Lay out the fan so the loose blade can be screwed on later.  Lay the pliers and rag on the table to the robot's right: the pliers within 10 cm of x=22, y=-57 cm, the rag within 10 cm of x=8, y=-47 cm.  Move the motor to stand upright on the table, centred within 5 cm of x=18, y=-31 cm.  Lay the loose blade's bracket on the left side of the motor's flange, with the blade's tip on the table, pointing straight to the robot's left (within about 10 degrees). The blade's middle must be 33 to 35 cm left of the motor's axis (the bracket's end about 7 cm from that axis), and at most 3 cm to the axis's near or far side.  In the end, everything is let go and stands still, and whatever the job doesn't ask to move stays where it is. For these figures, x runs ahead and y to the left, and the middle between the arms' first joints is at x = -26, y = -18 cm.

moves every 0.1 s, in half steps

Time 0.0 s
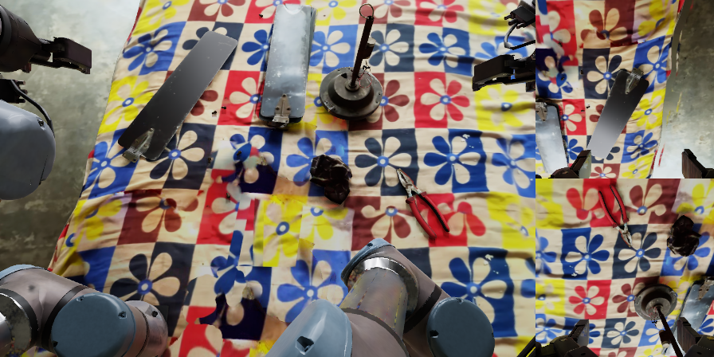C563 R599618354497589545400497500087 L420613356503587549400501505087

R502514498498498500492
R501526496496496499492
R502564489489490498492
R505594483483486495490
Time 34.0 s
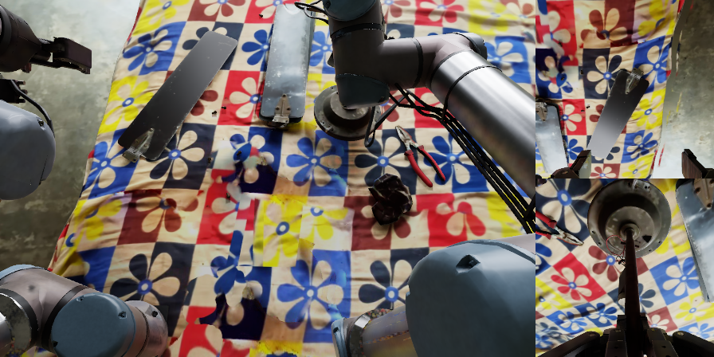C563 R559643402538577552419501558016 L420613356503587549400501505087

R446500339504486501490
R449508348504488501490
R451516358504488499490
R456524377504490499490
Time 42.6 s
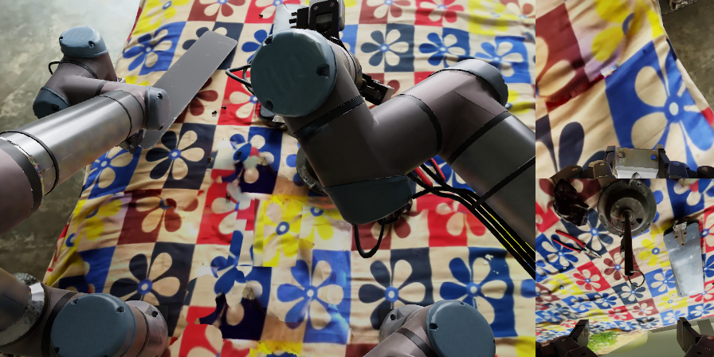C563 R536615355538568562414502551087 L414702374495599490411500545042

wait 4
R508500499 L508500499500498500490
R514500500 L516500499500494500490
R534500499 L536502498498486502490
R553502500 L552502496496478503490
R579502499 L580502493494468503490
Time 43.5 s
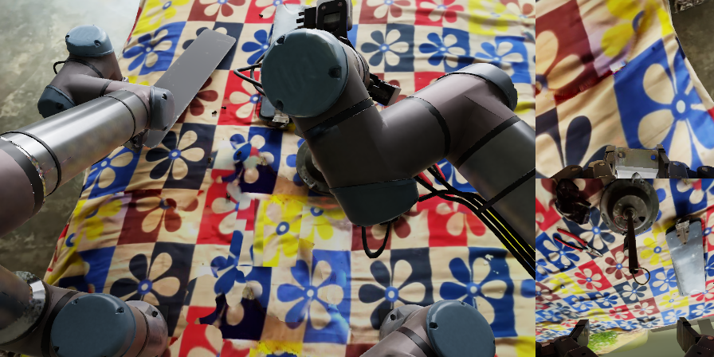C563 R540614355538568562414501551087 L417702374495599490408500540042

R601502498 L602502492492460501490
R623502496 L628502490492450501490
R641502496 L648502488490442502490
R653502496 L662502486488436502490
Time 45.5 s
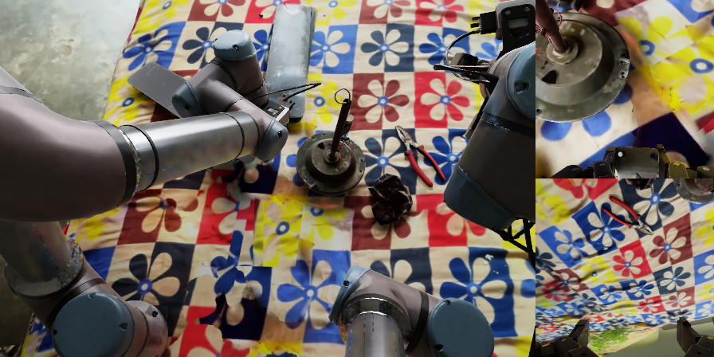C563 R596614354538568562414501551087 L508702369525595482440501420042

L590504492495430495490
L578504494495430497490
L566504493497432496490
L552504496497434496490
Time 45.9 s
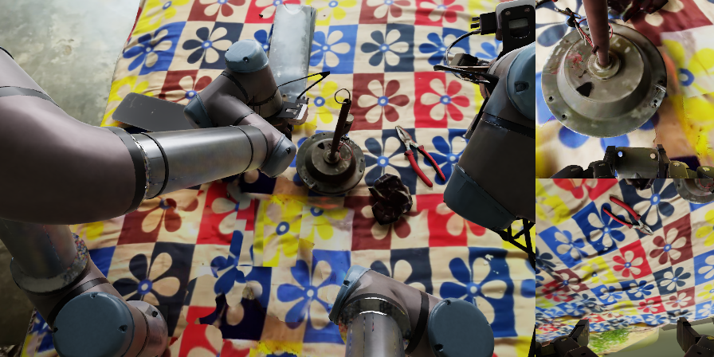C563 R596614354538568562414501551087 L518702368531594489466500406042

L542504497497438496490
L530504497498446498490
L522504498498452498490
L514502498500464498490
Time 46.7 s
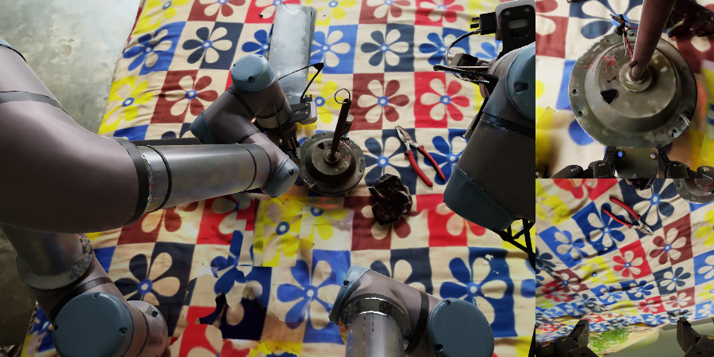C563 R596614354538568562414501551087 L523702368534594499498500400042

hold
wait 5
L502504500
L506508501
L510518500
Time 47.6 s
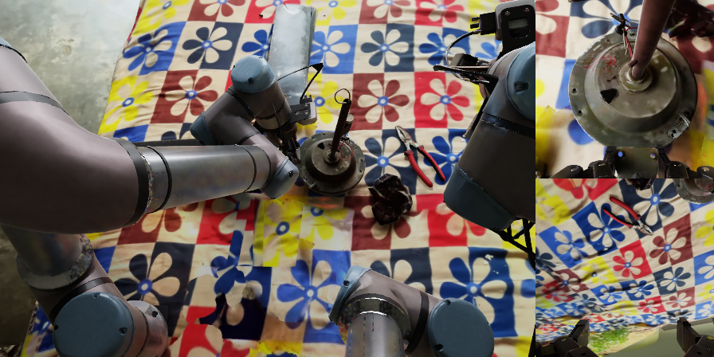C563 R596614354538568562414501551087 L523703368534594500499500400042

L512526500
L514532500
L514534500
L510530500
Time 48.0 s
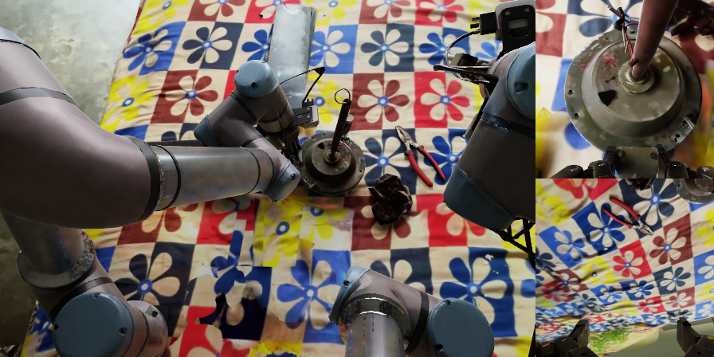C563 R596614354538568562414501551087 L525706368534594500499500400042

L506526499
L504518499
L502512500
L500508500
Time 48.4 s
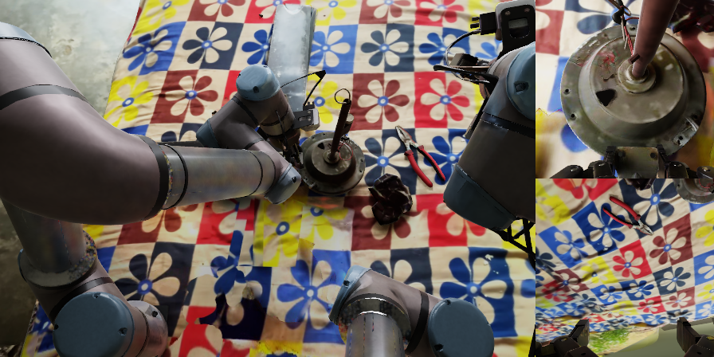C563 R596614354538568562414501551087 L525708368534594500499500400042

L500506500
hold
hold
hold
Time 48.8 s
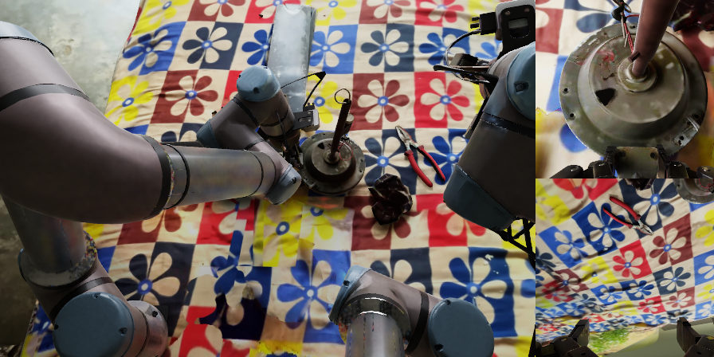C563 R596614354538568562414501551087 L525709368534594500499500400042

hold
hold
L500498500500500500524
L500496500500500500524
L500496500500500500524
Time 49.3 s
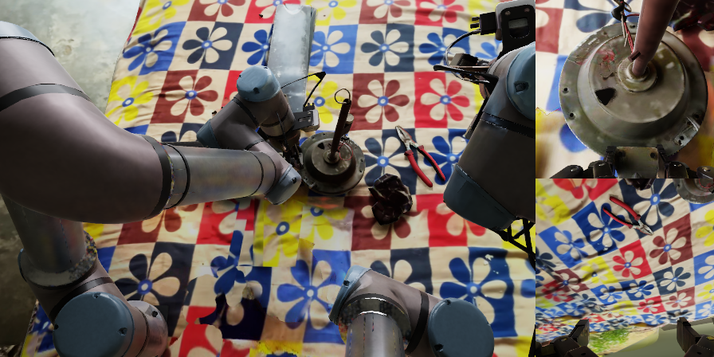C563 R596614354538568562414501551087 L525709367534594500499500400043

L500496500500500500524
L496486501500500500522
L492476501500500500507
L482450501500500502500
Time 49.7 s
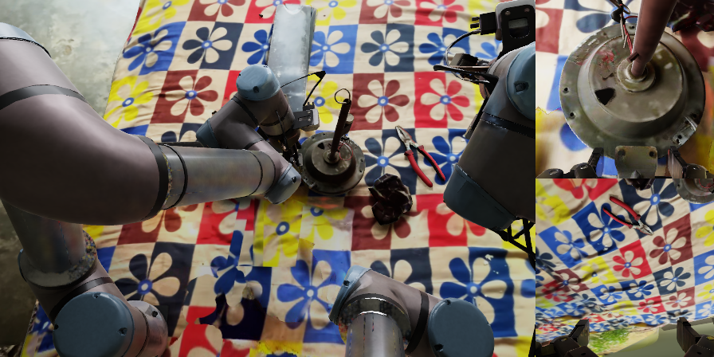C563 R596614354538568562414501551087 L525707367534594499499500400066

L470428503501500506500
L456398503500500510500
L444374503501500516500
L439368502501500518500
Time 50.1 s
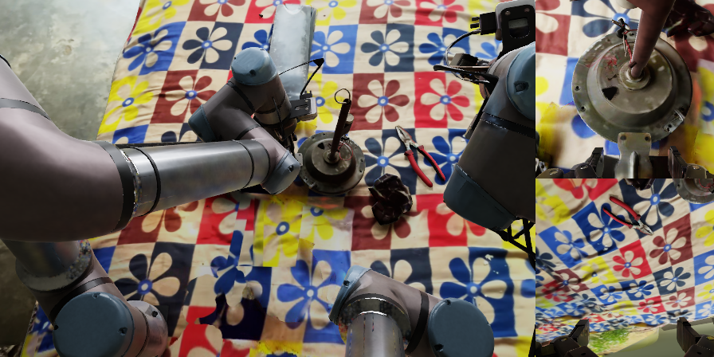C563 R596614354538568562414501551087 L520696368530595499499500400066

L439370502501500520500
L449394500501502518500
L460416500501502516500
L474446500500502510500
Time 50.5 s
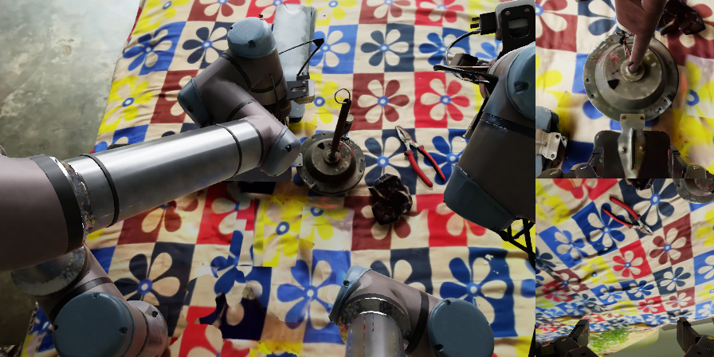C563 R596614354538568562414501551087 L514683368523597500499500400066

L484468501501500506500
L492482501
L496492503
L498496502
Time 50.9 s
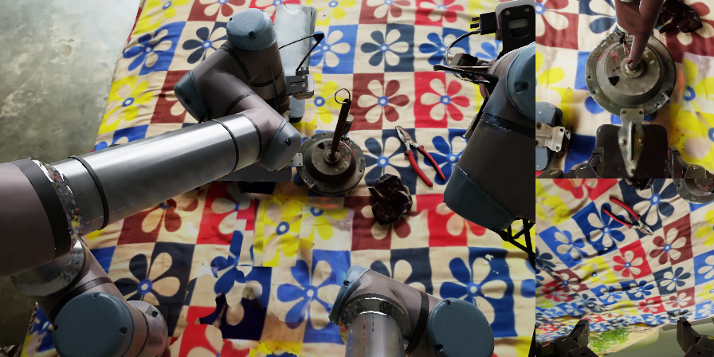C563 R596614354538568562414501551087 L512680368521598500499500400066

hold
hold
hold
hold
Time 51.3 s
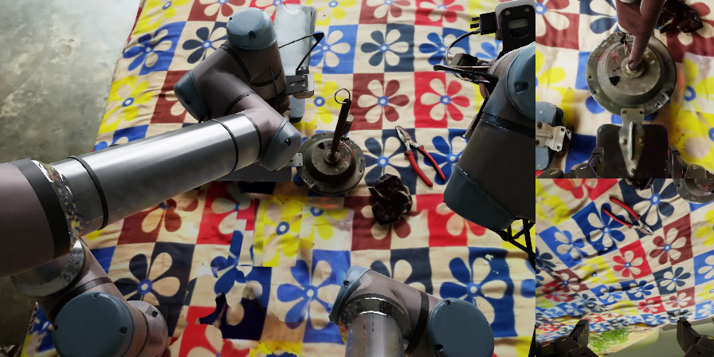C563 R596614354538568562414501551087 L512680368521598500499500400066

hold
hold
hold
hold
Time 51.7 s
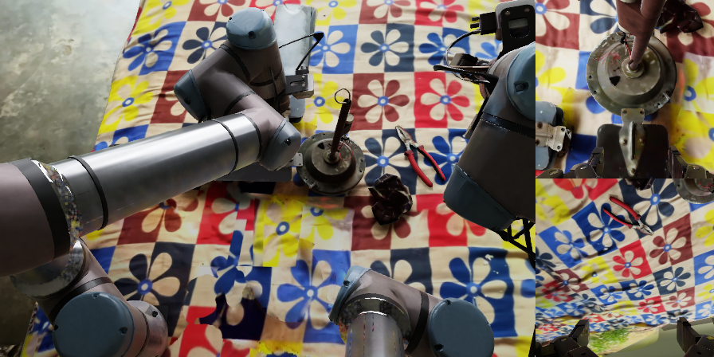C563 R596614354538568562414501551087 L512680368521598500499500400066

hold
hold
hold
hold
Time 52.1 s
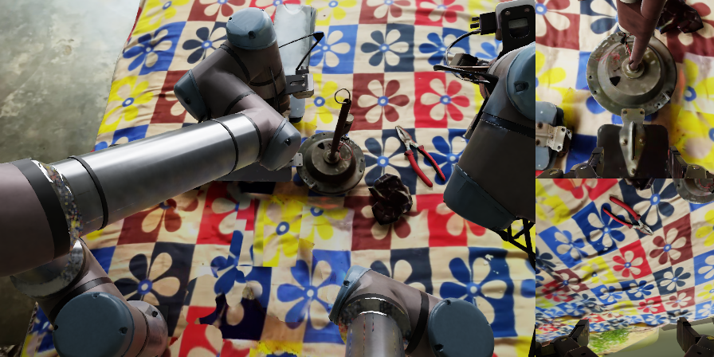C563 R596614354538568562414501551087 L512680368521598500499500400066

done
